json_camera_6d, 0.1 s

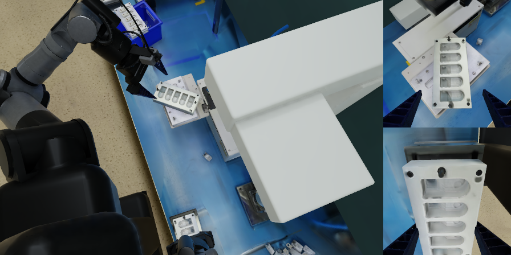R -7 349 818, -3 21 98, -95 30 -9, 71. L -102 -137 829, 64 47 61, -36 88 -29, 89. Camera 968, 0 -31 -95
{"right": {"position": [-0.007, 0.349, 0.818], "rotation": [0.309, 0.931, -0.191, -0.951, 0.298, -0.089], "gripper": 0.071}, "left": {"position": [-0.102, -0.137, 0.829], "rotation": [0.675, 0.033, -0.738, -0.365, 0.884, -0.294], "gripper": 0.089}}

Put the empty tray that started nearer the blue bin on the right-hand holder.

{"right": {"position": [-0.005, 0.354, 0.825], "rotation": [0.310, 0.932, -0.190, -0.950, 0.298, -0.089], "gripper": 0.029}, "left": {"position": [-0.102, -0.137, 0.829], "rotation": [0.674, 0.033, -0.738, -0.365, 0.883, -0.294], "gripper": 0.090}}
